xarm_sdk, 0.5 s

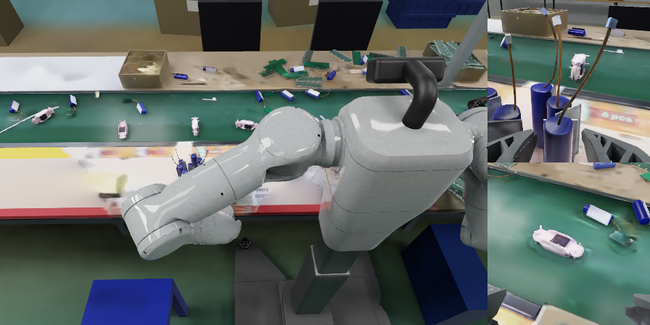R 365 -416 148, 77 28 -57, 36 -93 2, 79. L 233 422 60, 93 29 -21, 30 -95 3, 28. Camera -407 294 886, 63 -1 -78, -1 -100 0
right.set_servo_cartesian([365.4, -416.1, 148.1, 177.7, -55.2, 23.0])
right.set_gripper_position(850)
left.set_servo_cartesian([232.7, 422.2, 60.3, 172.2, -77.7, 25.4])
left.set_gripper_position(305)

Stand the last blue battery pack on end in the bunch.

left.set_servo_cartesian([197.7, 482.2, 131.1, 197.0, -70.6, 8.7])
left.set_gripper_position(354)
